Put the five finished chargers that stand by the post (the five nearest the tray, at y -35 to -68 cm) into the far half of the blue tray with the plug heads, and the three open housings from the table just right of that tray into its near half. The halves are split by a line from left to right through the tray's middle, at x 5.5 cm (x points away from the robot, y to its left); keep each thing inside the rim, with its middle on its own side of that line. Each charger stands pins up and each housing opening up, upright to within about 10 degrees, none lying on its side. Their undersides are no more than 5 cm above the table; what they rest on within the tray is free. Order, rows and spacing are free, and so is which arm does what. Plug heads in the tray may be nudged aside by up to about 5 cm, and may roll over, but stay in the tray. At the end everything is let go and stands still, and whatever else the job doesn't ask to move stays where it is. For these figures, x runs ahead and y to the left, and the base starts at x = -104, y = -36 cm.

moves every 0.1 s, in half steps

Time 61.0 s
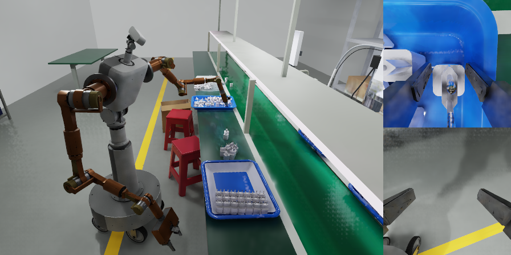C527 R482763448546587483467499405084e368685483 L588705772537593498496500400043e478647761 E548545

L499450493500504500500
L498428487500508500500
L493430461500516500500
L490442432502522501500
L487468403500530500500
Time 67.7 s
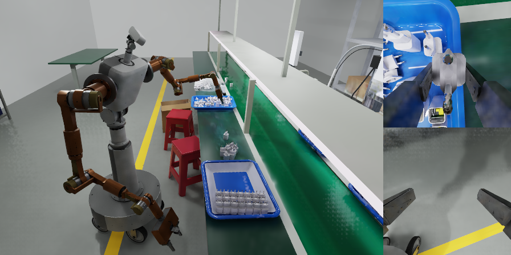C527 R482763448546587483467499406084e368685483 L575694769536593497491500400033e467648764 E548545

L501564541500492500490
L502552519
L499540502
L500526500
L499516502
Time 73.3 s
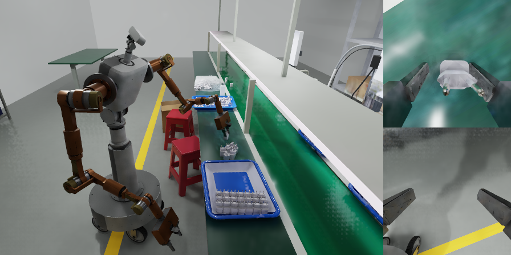C527 R482763448546587483467499406084e368685482 L567705627531593481449500414051e497671702 E548545

L500514500500498500460
L500504500500498500460
L500502500500500500467
L500502500500500500467
L500500500500500500467
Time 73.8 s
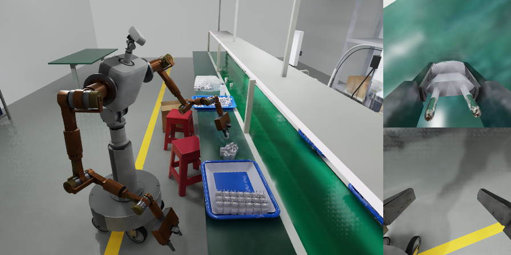C527 R482763448546587483467499406084e368685482 L567706627531593482449500414034e497672702 E548545

hold
L500490500
L500478500
L499454506
L501434512
L501438541501496498490
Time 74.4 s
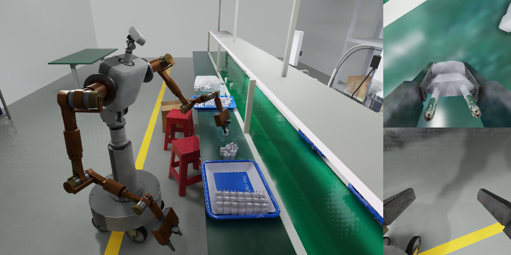C527 R482763448546587483467499406084e368685482 L566696628531593481449500414034e499670703 E548545

L501448568501494498490
L500470597500492500490
L500488617500490500490
L499498628500490500490
L497500627500490500490
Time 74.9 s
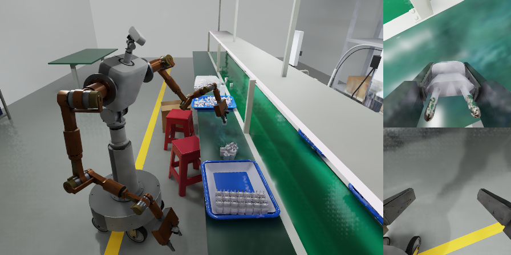C527 R482763448546587483467499406084e368685483 L566690657533593484457500410033e494668721 E548545

L497502627500488500490e448494574
L497502627500486500490e446494569
L497502624502486501490
L497500624502486501490
L497500624500486500490
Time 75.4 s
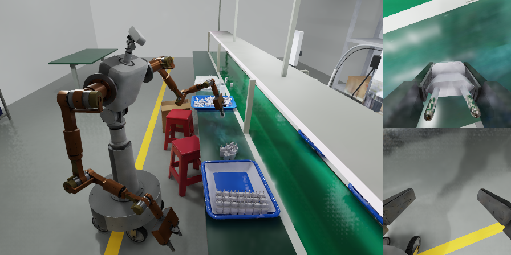C527 R482763448546587483467499406084e368685483 L566690691535593489469500405033e480664740 E548545

L497502627500484500490
L497502627500484500490
L496502626500486500490
L496500626502486501490
L497500624502486501490
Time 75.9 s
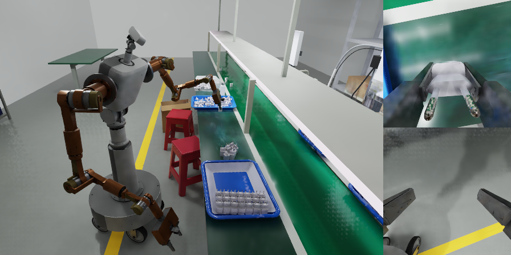C527 R482763448546587483467499406084e368685483 L566690725536593494483500402033e467658754 E548545

L497500624500488500490
L497500624500488500490
L497500624500488500490
L497500624500488500490
L498514616500490500490
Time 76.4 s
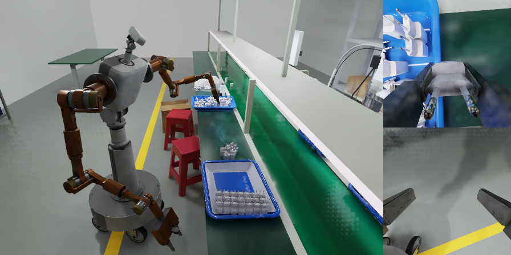C527 R482763448546587483467499406084e368685483 L565691759537593498493500400033e459652762 E548545

L499524607500492500490
L498544573
L499562542
L498554517
L498542504
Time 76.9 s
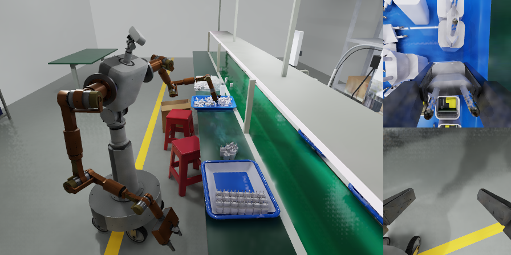C527 R482763448546587483467499406084e368685483 L565702774537593499496500400033e456652763 E548545

L500528500
L500516500
L500508500
hold
hold
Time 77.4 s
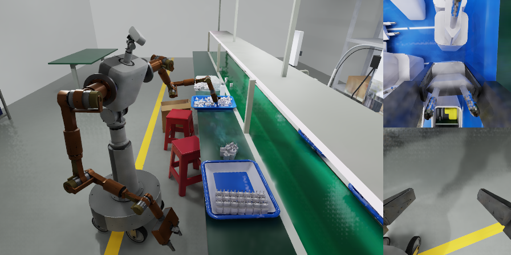C527 R482763448546587483467499406084e368685483 L565705774537593499496500400033e456653762 E548545

hold
L500500500500500500514
L500500500500500500509
hold
hold
hold
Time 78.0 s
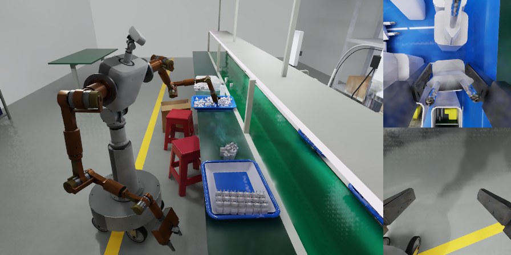C527 R482763448546587483467499406084e368685483 L565705774537593499496500400043e456653762 E548545

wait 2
L500488500
L500474500
L499446502
L500420500
L497396505500494496518
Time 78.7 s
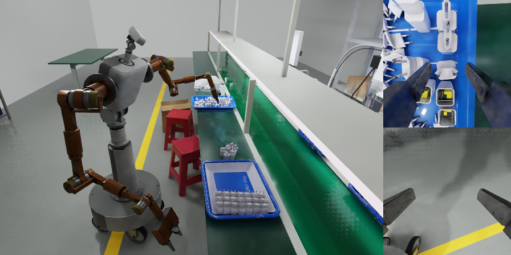C527 R482763448546587483467499406084e368685483 L565692773538593499497500400050e457649765 E548545

L494380511499490493517
L489392517501490494523
L486412522502490492519
L489442517501494494508
L493466510
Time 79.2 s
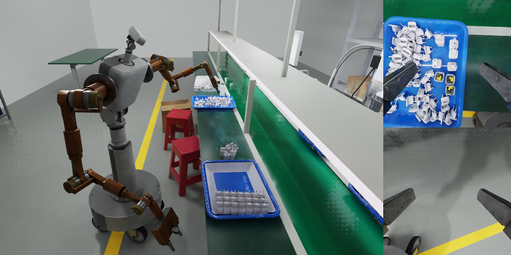C527 R482763448546587483467499406084e368685483 L563668777544590503504501400082e457643770 E548545

L495484504
hold
hold
hold
hold
